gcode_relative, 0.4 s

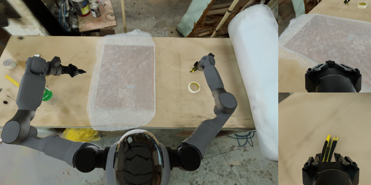R 730 -524 21, 43 -18 -88, -63 -76 -16, 41. L 554 383 214, 36 -57 -74, -90 -43 -11, 0. Camera 18 4 1076, 40 -1 -92, 1 -100 1

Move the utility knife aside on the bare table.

T1 G91 G1 X0.6 Y-0.5 Z-1.7 A0.1 B0.0 C-0.2 S56.2
